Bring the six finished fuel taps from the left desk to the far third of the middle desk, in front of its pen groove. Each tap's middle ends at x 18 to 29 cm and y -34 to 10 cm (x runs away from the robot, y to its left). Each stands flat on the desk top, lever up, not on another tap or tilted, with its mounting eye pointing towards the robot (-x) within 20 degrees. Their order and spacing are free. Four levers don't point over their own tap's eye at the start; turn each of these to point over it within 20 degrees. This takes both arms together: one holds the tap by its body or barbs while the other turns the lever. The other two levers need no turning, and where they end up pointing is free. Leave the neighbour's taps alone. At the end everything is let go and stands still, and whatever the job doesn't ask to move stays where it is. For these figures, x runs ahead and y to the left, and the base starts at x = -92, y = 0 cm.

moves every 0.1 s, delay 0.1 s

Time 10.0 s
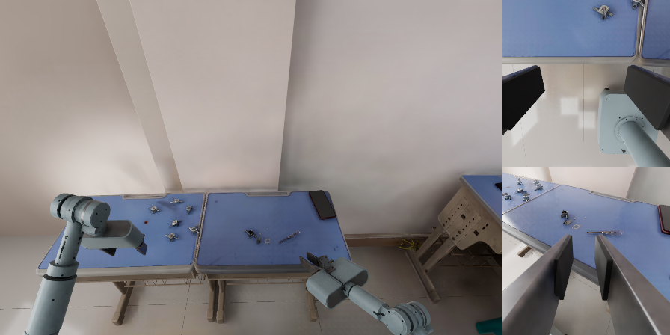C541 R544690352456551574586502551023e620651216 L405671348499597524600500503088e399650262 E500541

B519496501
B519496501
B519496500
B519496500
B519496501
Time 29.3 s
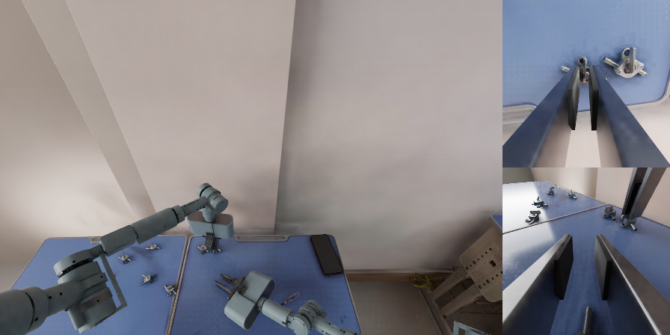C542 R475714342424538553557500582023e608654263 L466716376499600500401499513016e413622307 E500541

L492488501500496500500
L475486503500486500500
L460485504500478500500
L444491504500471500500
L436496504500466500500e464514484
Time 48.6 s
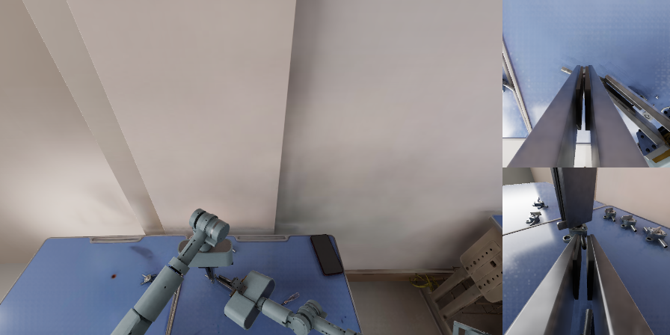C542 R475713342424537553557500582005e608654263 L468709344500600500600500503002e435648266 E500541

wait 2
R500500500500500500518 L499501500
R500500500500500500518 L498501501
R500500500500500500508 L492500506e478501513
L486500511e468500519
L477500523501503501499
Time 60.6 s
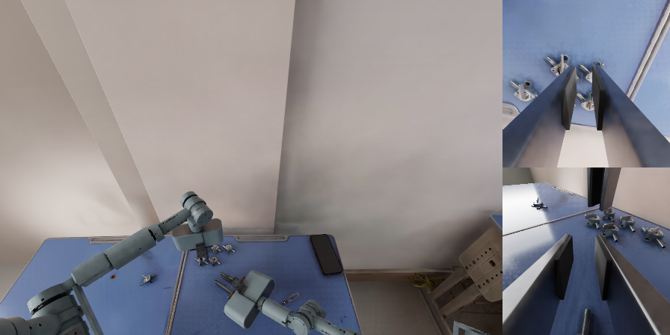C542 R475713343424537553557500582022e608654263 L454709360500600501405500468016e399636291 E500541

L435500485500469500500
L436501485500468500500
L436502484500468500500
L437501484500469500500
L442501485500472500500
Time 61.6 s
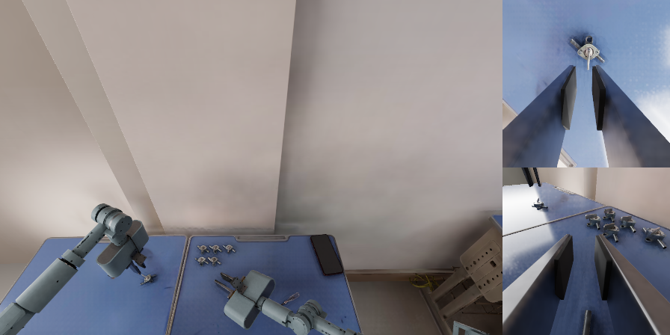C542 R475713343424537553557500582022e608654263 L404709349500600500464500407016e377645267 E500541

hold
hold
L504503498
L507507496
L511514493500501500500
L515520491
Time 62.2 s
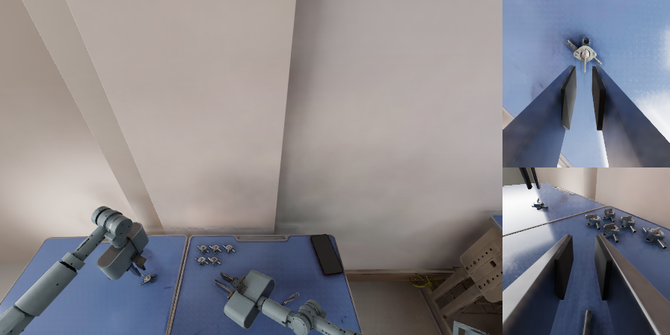C542 R475713343424537553557500582022e608654263 L405712347500600501465500406016e377646265 E500541

L510517493
L504511497
L501506499
L501503499
L500501500500501500484
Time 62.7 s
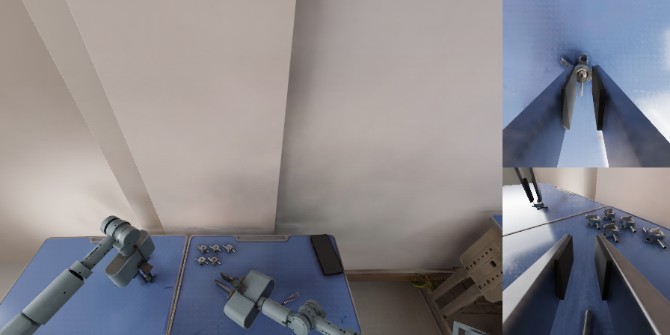C542 R475713343424537553557500582022e608654263 L408718345500600500465500406016e379648263 E500541

L500500500500501500484
hold
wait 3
L500496500
L500492500
L507484500500504500499
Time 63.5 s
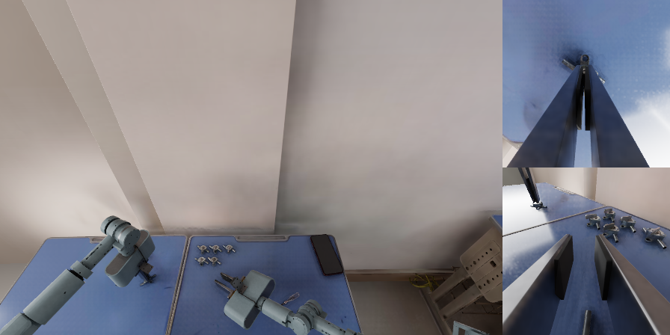C542 R475713343424537553557500582022e608654263 L408717345500600500464500407002e380647264 E500541

L514477501500507500499
L532480503500517500499
L547485503501525500499
L559491503501531500499
L564497503500534500499
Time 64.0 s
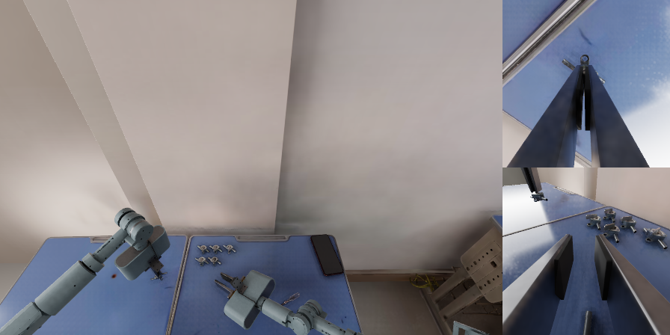C542 R475713343424537553557500582022e608654263 L424709345499600500438500422002e383646270 E500541

L566499503500535500499
L566499503500535500499
L561499502500532500499
L556498503500529500499e529488526
L539498502500520500499
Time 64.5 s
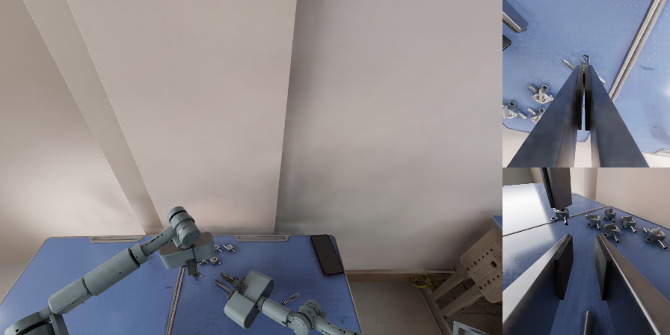C542 R475713343424537553557500582022e608654263 L457709347499600500403499474002e396642284 E500541

L524498502500512500499
L511499501500505500499
L503500501e504502498
Le502503496
hold
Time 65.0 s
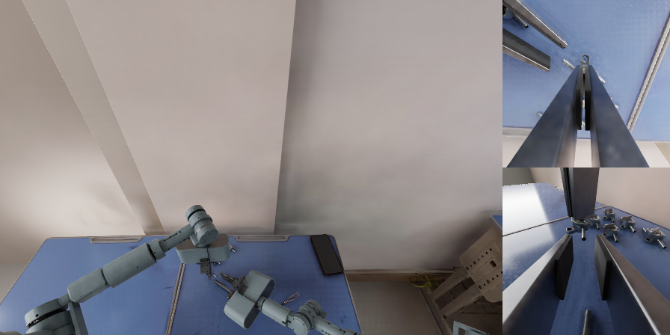C542 R475713343424537553557500582022e608654263 L466708348499600500401499489002e402639289 E500541

hold
hold
L502499498
L504499497
L507499495
L510499493500499500499e512507491
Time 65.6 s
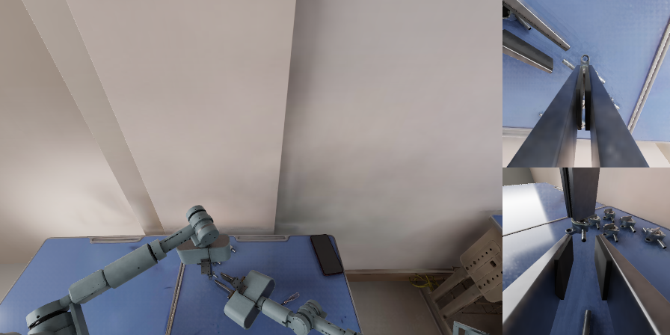C542 R475713343424537553557500582022e608654263 L467708347499600500401499489002e403640289 E500541

L508500495e512508490
L505500496
L501500498
hold
R500500500500500500478
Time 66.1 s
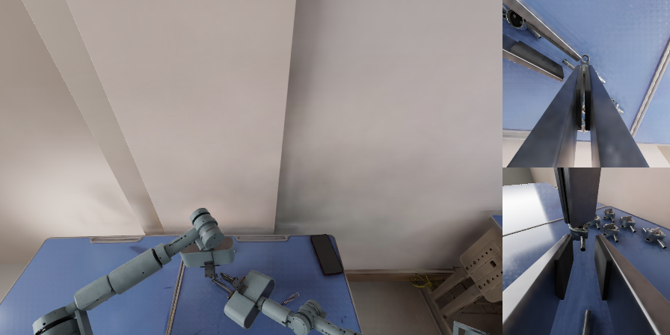C542 R475713343424537553557500582022e608654263 L469708345499600500401499489002e407642286 E500541

R499500500500500500478
R500500500500500500494 L500500501500492500499
L500500500500485500499e510506491
L501500499500476500499e513508487
L501500499500467499499
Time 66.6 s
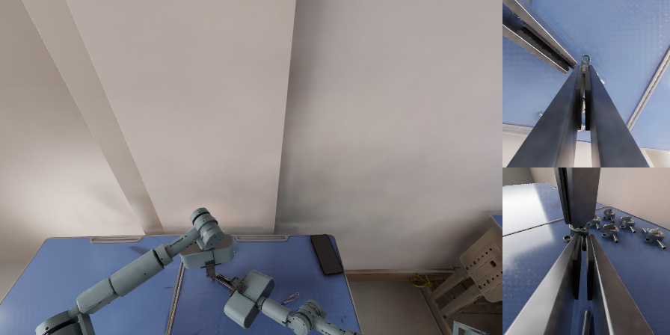C542 R475713343424537553557500582005e608654263 L469708345499600500404499472002e410643284 E500541

L500500499500458499499
L500500499500452500499
L501501498500449500499
L502501498500449499499e517504488
L502501498500449499499e513502491
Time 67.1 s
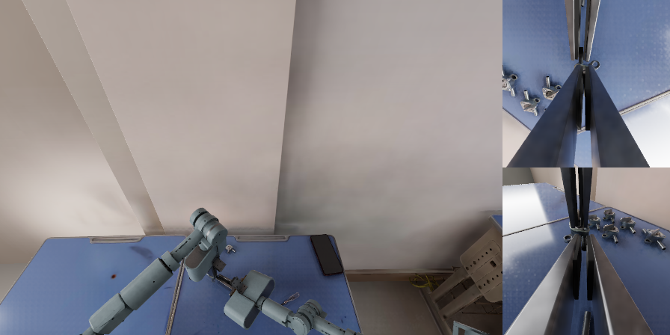C542 R474713343424537553557500582005e608654263 L469708345499600500469500405002e422648274 E500541

L500500499500449500499
L502500498499449500499
L502500498499449499499e515501491
L503500498500448499499e509500494
L501500499500449500499
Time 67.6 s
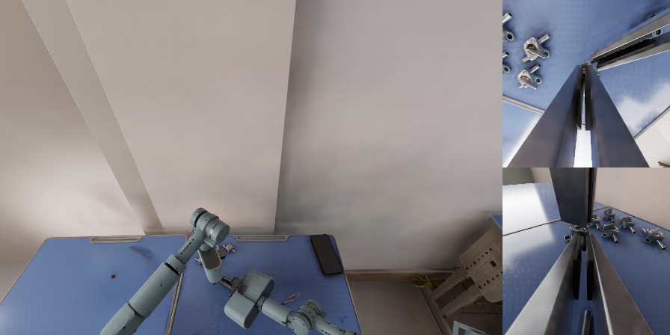C542 R475713343424537553557500582005e608654263 L469708344499600500563500422002e431648268 E500541

L501500499500451500499
L502500499500452500499e515499492
L502500499500460499499e504500498
L501500500500470500499
L501500499500480500499
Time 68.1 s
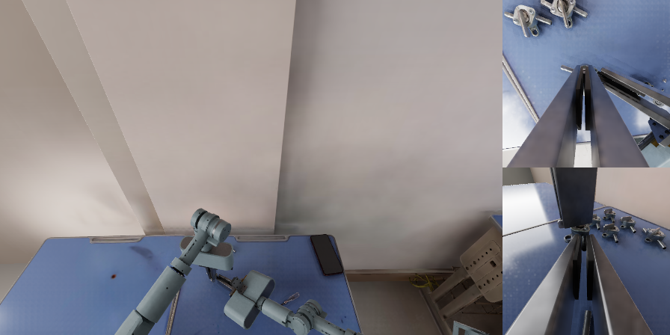C542 R474713343424537553557500582004e608654263 L469708344500600500600500492002e437648265 E500541

L501500499500488500499e491502504
L500501500500494500499e486502506
hold
hold
hold
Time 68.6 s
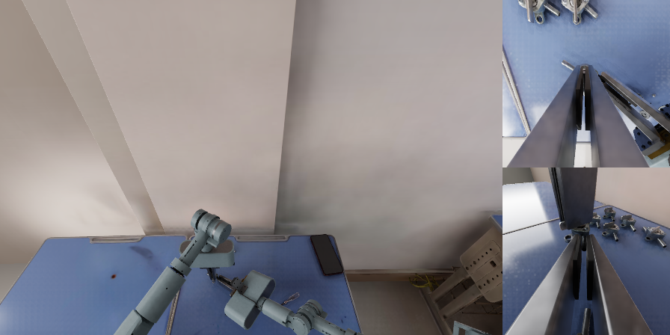C542 R475713343424538553557500582004e608654263 L470708344500600500600500503002e436648266 E500541

R500500500500500500519 L499500500
R500500500500500500519 L499500501
R500500499500500500508 L495500504e480501512
L490500508e472501517
L493500516
L504499521
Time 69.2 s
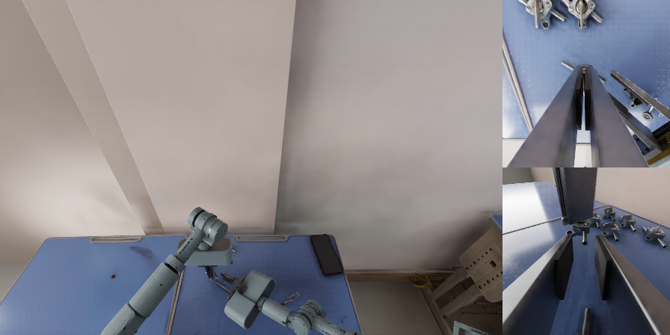C542 R475713343424538553557500582023e608654263 L467708346500600500600500503002e431648270 E500541

L517499527e496483535
L526499532e498476543
L521503530
L518508524
L512513513e498486521
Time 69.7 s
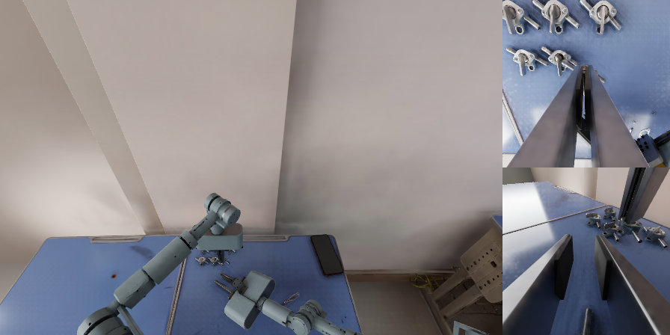C542 R475713343424538553557500582023e608654263 L478710361499600501600501503002e431639286 E500541

L505516506e489491516
L498514503
L498509501
L500505500
L500502501e489496509
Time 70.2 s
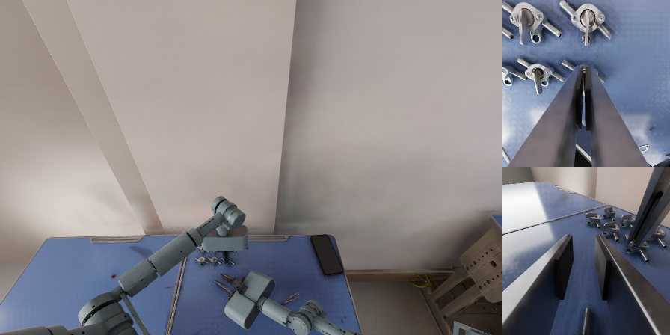C542 R475713343424538553557500582023e608654263 L480716363500600500600500503002e429636291 E500541

Le489496509
L497501501
hold
hold
hold
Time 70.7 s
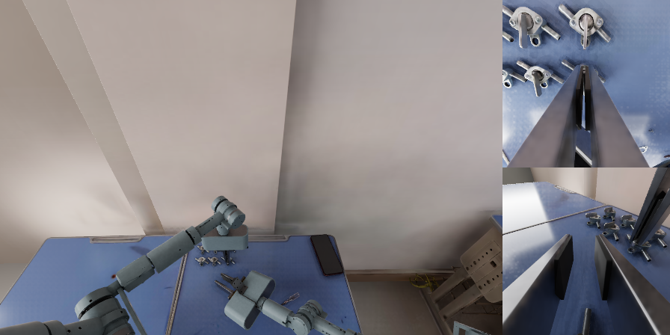C542 R475713343424538553557500582023e608654263 L480716363500600501600500503002e427635293 E500541

R502499499500500500540 L500499500500501500515
R504497498500500500540 L500498500500501500515
R508493494500500500540 L499489500500500500506
R512491492500500500528 L499480500e488495509
R515490490499500500513 L495469499500500500540e481496510
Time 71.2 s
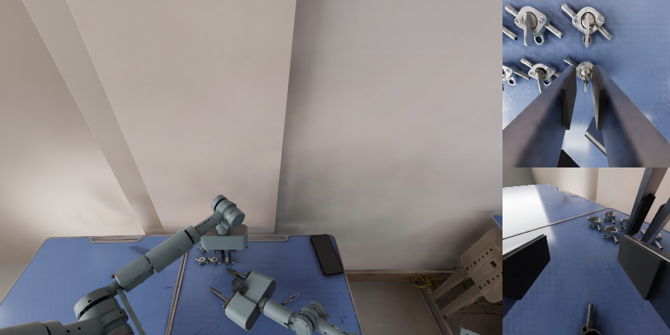C542 R477710340424537553557500582085e611655258 L480713362500600500600500503016e425635293 E500541

R517488490 L487462499500500500540
R517487490 L479463496501500500540
R517488489 L473466493501500500535
R516489489 L473477492500500500520
R515490491 L476486493e474503499
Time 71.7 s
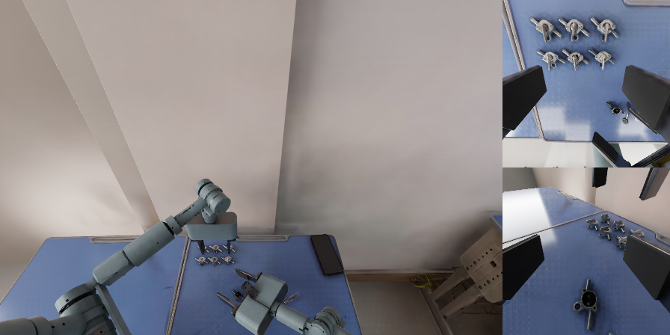C542 R485704335424538552557501582088e618656249 L469694360500600501600500503088e415635294 E500541

R510493493 L484494495e481501500
R507496496 L491498498
R503498498 L497500499
hold
hold
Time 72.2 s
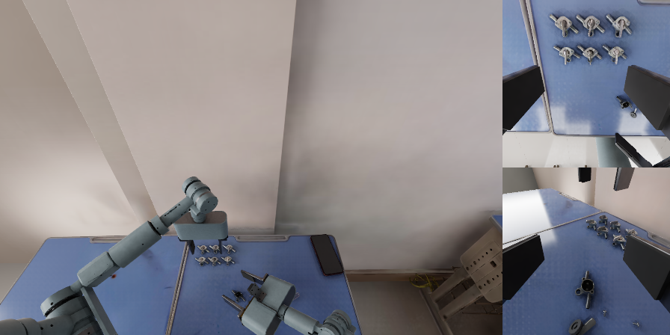C542 R488702333424538552557501582088e621656245 L464693358500600500600500503088e409636294 E500541

hold
hold
hold
hold
hold
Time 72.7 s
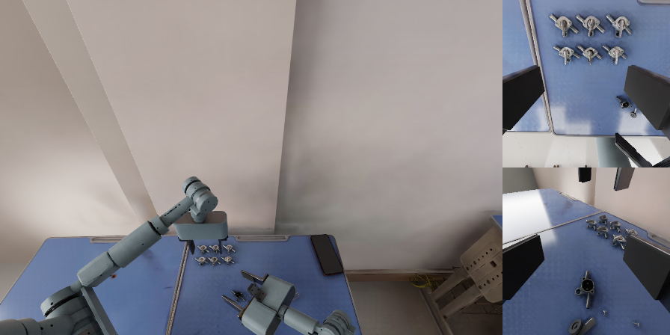C542 R488702333424538552557501582088e621656245 L464693358500600500600500503088e409636294 E500541

hold
hold
hold
hold
hold
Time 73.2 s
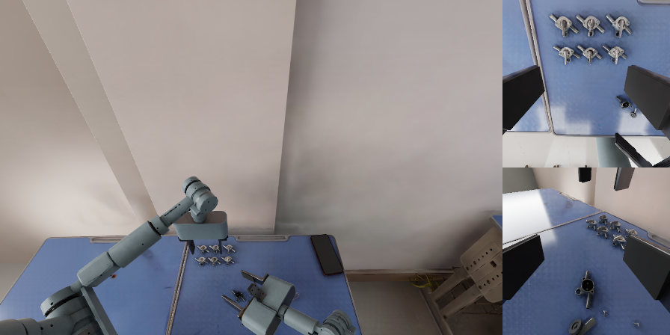C542 R488701333424538552557501582088e621656245 L464693358500600500600500503088e409636294 E500541

hold
hold
hold
hold
hold
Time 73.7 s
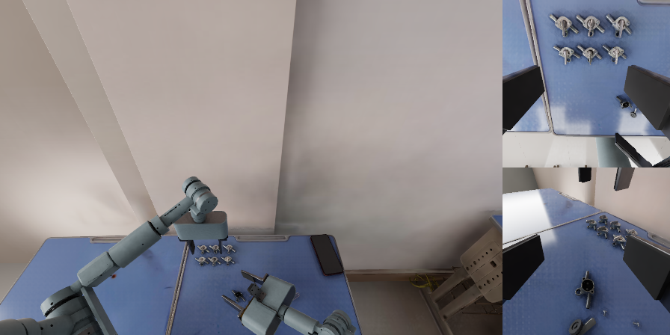C542 R488701333424538552557501582088e621656245 L464693358500600500600500503088e409636294 E500541

done
